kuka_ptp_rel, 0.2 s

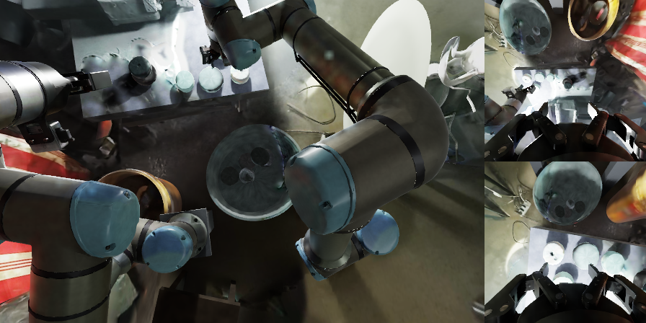R joints 109 -61 88 -118 -91 8, 565 88 573, 2 0 -100, -24 97 0, 88. L joints 73 -127 112 -104 -82 -14, 368 360 902, 49 3 -87, -5 100 0, 87. Camera 132 69 1369, 12 -1 -99, -8 -100 0

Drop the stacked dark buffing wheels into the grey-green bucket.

R: PTP_REL {A1 -0.08, A2 0.11, A3 0.09, A4 -0.16, A5 0.01, A6 -0.07}
L: GRIP(87.5)
